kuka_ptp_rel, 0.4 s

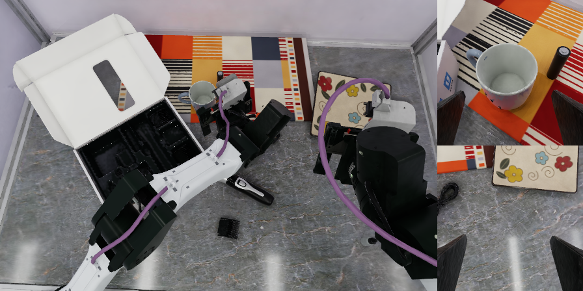R joints 24 69 63 -35 27 18, 325 -229 223, 80 -13 -59, -12 -99 5, 86. L joints -45 139 108 -17 -77 -48, 491 41 92, 79 58 -17, 59 -81 0, 86. Camera 129 8 757, 35 2 -94, 4 -100 0

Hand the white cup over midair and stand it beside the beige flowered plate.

L: PTP_REL {A1 1.18, A2 2.37, A3 -0.74, A4 6.00, A5 0.81, A6 3.18}
